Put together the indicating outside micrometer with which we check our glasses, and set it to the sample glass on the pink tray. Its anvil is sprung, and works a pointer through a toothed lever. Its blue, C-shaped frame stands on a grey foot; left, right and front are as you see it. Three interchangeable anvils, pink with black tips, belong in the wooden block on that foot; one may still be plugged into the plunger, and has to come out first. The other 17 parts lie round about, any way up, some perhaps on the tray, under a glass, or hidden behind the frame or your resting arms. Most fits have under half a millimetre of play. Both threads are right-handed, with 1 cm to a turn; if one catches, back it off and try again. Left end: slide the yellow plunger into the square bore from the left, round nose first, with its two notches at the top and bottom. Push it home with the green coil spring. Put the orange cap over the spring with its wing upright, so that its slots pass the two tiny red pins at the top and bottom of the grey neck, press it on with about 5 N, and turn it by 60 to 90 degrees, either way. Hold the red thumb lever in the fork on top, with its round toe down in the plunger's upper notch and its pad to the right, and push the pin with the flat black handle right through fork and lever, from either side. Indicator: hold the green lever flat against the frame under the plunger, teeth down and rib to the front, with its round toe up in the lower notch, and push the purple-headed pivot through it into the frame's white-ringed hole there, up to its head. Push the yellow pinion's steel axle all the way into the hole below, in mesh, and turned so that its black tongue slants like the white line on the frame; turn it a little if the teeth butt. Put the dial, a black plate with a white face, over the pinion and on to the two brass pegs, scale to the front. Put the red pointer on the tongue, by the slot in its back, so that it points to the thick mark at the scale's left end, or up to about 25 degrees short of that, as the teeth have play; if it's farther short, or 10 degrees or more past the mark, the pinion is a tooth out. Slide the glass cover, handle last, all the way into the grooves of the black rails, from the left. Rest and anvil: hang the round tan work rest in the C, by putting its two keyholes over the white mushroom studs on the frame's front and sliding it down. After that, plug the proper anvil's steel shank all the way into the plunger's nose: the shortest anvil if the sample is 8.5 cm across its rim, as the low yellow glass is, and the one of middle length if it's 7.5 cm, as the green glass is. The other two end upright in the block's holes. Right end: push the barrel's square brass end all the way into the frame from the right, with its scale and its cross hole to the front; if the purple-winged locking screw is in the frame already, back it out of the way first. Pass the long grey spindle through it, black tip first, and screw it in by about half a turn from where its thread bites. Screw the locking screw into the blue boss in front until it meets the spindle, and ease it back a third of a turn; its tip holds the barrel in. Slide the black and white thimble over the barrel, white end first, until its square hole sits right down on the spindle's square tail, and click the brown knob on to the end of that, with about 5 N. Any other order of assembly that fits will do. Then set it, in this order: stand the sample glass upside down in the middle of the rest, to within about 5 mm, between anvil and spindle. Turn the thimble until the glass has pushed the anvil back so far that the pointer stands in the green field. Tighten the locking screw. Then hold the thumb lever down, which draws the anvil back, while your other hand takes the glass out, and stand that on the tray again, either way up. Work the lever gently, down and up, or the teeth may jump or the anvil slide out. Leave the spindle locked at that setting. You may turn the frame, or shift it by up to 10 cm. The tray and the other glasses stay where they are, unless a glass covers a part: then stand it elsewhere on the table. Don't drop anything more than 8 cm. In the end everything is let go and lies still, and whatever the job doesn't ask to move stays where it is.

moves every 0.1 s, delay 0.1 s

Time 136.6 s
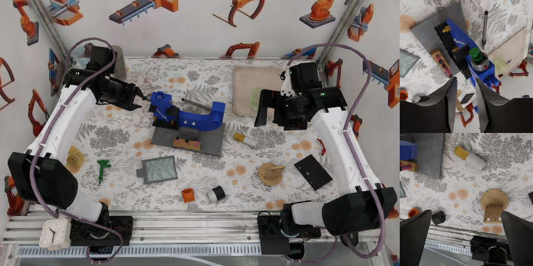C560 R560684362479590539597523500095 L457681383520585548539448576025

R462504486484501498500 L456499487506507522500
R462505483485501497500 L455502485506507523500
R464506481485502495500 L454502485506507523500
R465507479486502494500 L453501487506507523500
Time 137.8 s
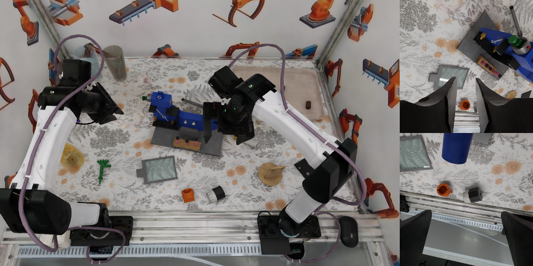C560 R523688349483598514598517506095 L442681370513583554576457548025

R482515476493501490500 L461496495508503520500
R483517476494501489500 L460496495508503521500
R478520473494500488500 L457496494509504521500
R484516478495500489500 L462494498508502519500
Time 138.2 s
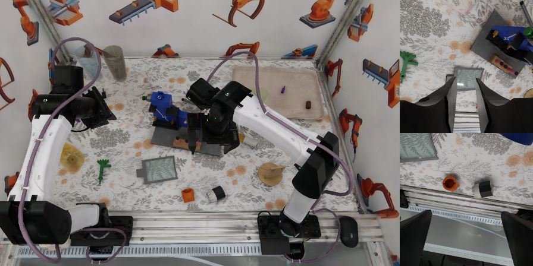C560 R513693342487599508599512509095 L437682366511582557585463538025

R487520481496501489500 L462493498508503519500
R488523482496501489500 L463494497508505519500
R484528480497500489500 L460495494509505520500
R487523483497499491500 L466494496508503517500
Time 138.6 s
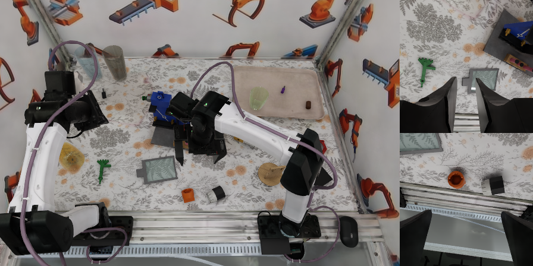C560 R506699336493600503599507511095 L431682364507580560591471528025

R489526485499500491500 L468493497508504517500
R490530488500500492500 L467493497508505518500
R489538485499499491500 L464494495508505518500
R492538485499499491500 L467493495508504517500
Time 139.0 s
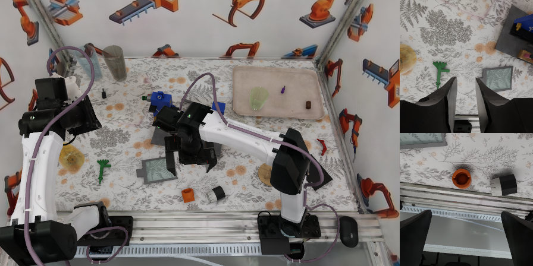C560 R499707330497600501599503514095 L426682360506577563596479516025

R499538485499500490500 L466493495508502516500
R503533488500500490500 L467494495507501516500
R504530489500500491500 L467495494506499515500
R505528489500500491500 L469494495506498514500
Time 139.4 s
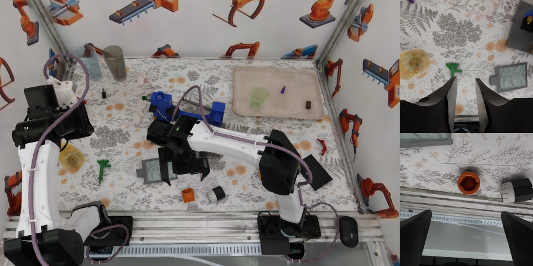C560 R496715327500600500599500516095 L421682357505575566599486509025

R507526490500500491500 L471494496505497513500
R508523491500500491500 L473494497505496512500
R509521492500500491500 L474494498504496511500
R510520492500500491500 L474494498504496510500
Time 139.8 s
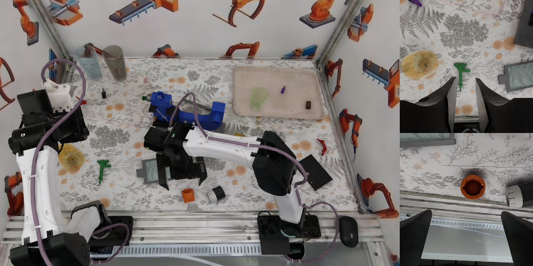C560 R495719325501600500599499516095 L419682355504573568599489506025

R511520492500500490500 L474494498504495510500
R511521491500500490500 L475495497504495510500
R512519492500500490500 L477495498503495510500
R513516493500500491500 L478494499503494509500
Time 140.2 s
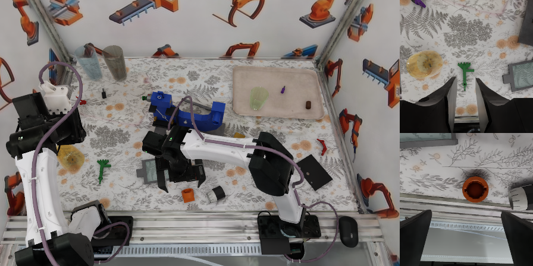C560 R494721324502600500599498516095 L417683354503572569600491504025

R513513495500500491500 L480494501503494509500
R513512496500500492500 L480494501503493508500
R513512496500500492500 L480494501503493508500
R513512496500500492500 L480494501502493508500
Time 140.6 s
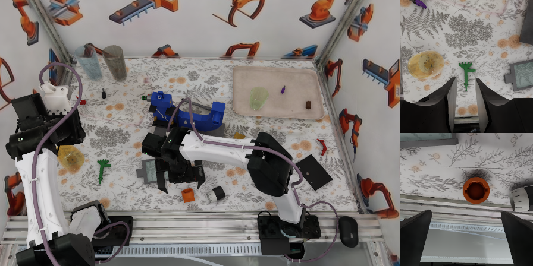C560 R495722323503600500599497517095 L416682354503572570600492503025

R512510496499500492500 L481495500502493508500
R509506496499500494500 L484497499501494507500
R508502497499501496500 L488498499500495505500
R507499498499501497500 L493500499499497503500
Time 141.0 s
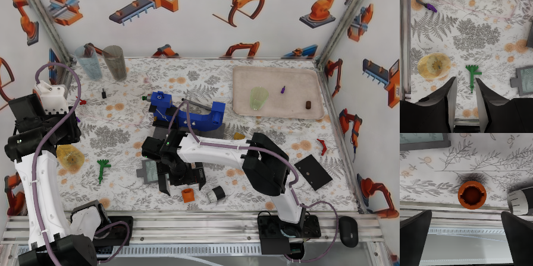C560 R496725323508600500598492516095 L413681354496570572600498507025

R506498498 L496501499
R504498498
R502498499
hold
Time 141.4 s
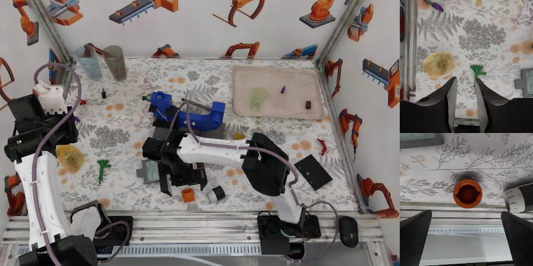C560 R498725322510599500598490516095 L411681354494570571600500509025

hold
hold
R499499501
R499499500
R499499500
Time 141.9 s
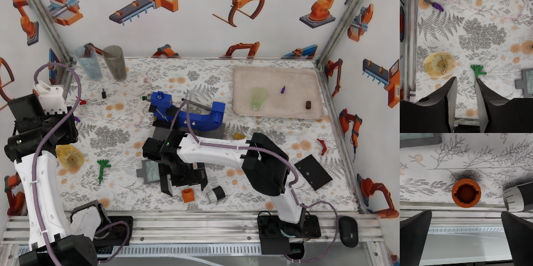C560 R498725322511599499598489516095 L411681354494570571600500509025

R499499500
R499499500
R499499500
hold
R492503502501498506463
R485506504502497512463
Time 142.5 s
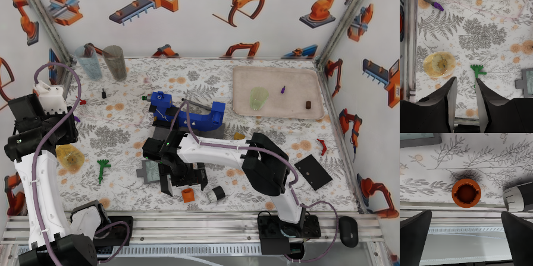C560 R498725322511599499598489516088 L411681354494571571600500509025

R485511503502496516477
R484509504502495519500
R488503503501496517500
R489499503501497513500
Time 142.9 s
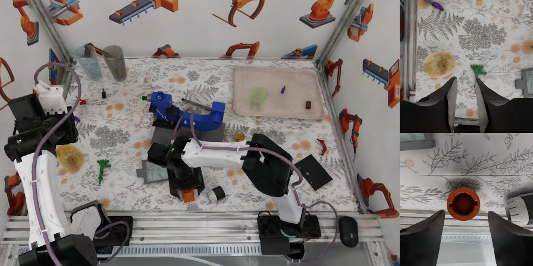C560 R500731321507600500598494517059 L411681354494571571600500509025

R492498503500498509500
R494497504500498507500
R494499504499498506500
R492500504499498506500
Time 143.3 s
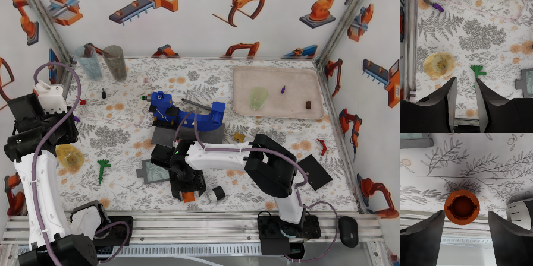C560 R500733320504600500598496518059 L411681354494570571600500509024

R491501505499499505500
R492504504499499504500
R493506504499499503500
R493506504498499503500
R493506504498499503500
R493506504498499503500
R493505504498499503500
R492505504498499504500
R492505504499499504500
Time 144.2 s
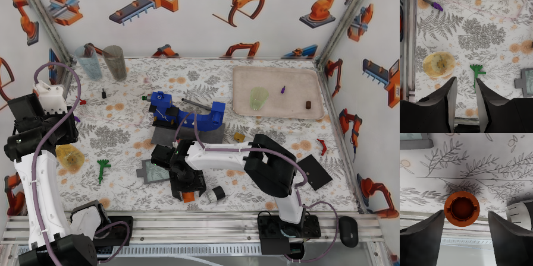C560 R500734321504600500598496519059 L412681354494571571600499509024

R493504504499499503500
R495502502
R497501501
R498500500
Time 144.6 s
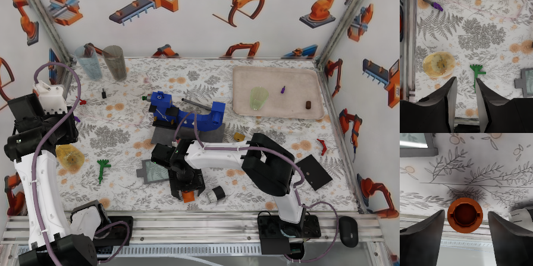C560 R499735321502600499598499520059 L412681354494571571600499509024

R498499501
hold
R500499500500500500460
R500499500500500500460
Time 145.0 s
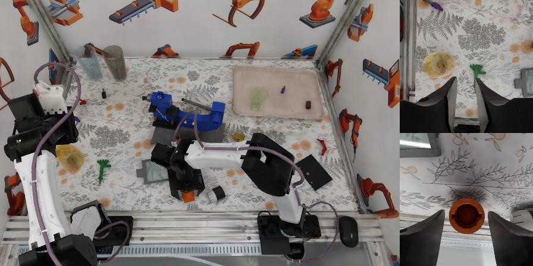C560 R499735321501600499598499520051 L412681354494571571600499509024

R500499500500500500460
R500499500500500500460
R500499500500500500460
R500499500500500500460
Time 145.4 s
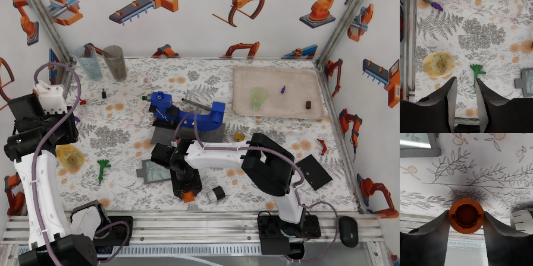C560 R499735321501600499598499520042 L412681354494571571600499509024

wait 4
R504493499500500498490 L510497503503500492540
R508486497499500496490 L521493506505499484540
R503474503501501501490 L528489509507499478540
R497464509503501507490 L531485510509498475530
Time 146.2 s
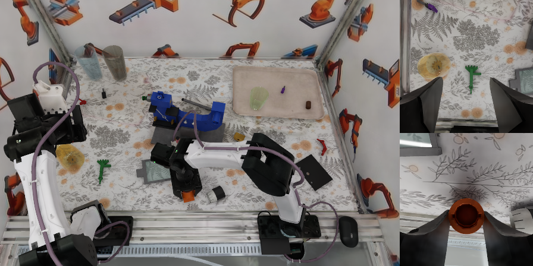C560 R499734321502600498598499520042 L414680355499569572599493508067

R497466509504501508490 L525487509508498480523
R493458515506502513490 L525485509508498480509
R490455519508502517490 L525482511510498480500
R491459518507502516490 L522482511510498482500
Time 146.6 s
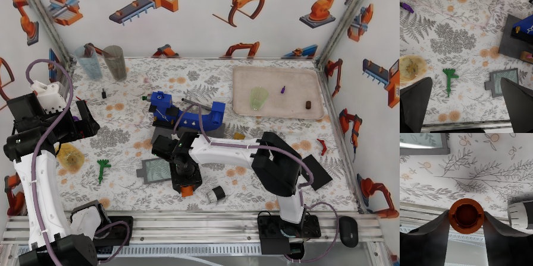C560 R497727325495600502598505518042 L421678356511566575596473509093

R488457522509503520490 L524480513512498481500
R487458524510503522490 L527480513512498479500
R488466519508502519490 L524484512510499482500
R490465520509503519490 L525486511510499480500
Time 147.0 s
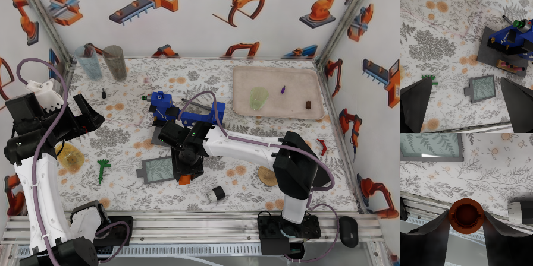C560 R495716332479597509597519515042 L426673359519557580590457509093

R489464521509503520490 L526486512510499479500
R491468518508502518490 L523488511509499481500
R489462522510503521490 L524484511510499481500
R487459524511503523490 L525482512511499479500
